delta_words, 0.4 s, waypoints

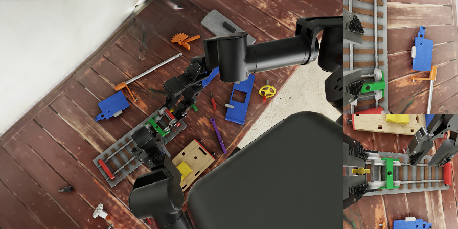R 6 805 245, -38 87 -33, -65 1 76, 14. L -101 836 126, -36 82 44, 78 0 63, 44. Camera 953, 0 96 27, 100 0 0

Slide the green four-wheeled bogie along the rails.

R right 25 down 12 away 28 tipaway 1 close 14 L right 31 down 11 away 30 tipnear 2 tipright 2 close 1
